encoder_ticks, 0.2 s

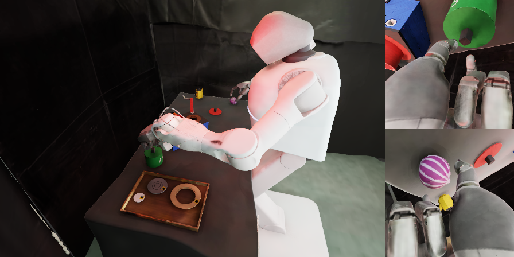R joints 77 -104 -34 106 -66 -37 -8, 290 -493 47, 41 28 -87, -56 83 0, 73, tips -56 -54 200, -54 -142 200, -24 -78 95, -3 -79 90, 15 -86 80. L joints 57 -46 33 74 -104 21 -16, 589 251 113, 11 -23 -97, 95 30 4, 26, tips -47 77 195, -46 112 195, -26 77 97, -6 78 92, 12 85 81. Camera 159 968 784, 24 -78 -58, -95 -30 0
2929,862,1659,3251,1302,1629,1957,73,-56,-54,200,-54,-142,200,-24,-78,95,-3,-79,90,15,-86,80,2701,1530,2419,2889,860,2287,1861,26,-47,77,195,-46,112,195,-26,77,97,-6,78,92,12,85,81

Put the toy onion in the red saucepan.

2929,879,1648,3242,1309,1614,1960,75,-55,-54,200,-54,-142,200,-24,-78,95,-3,-79,90,15,-86,80,2701,1530,2419,2889,860,2287,1861,29,-47,78,195,-45,111,195,-26,77,97,-6,79,92,12,85,81
